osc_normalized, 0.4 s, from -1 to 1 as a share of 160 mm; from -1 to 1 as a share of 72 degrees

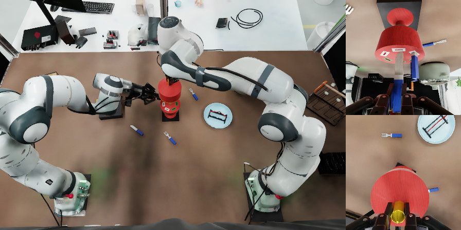R 443 -20 373, 0 0 -100, -87 -49 0, 23. L 443 44 221, 1 -87 -50, 100 1 0, 15. Camera -150 -28 1208, 44 -1 -90, -1 -100 0

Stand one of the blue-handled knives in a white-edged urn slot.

[0.000, 0.000, 0.000, 0.000, 0.000, 0.000, 1.00, 0.003, -0.044, -0.002, 0.000, 0.000, 0.000, 0.99]
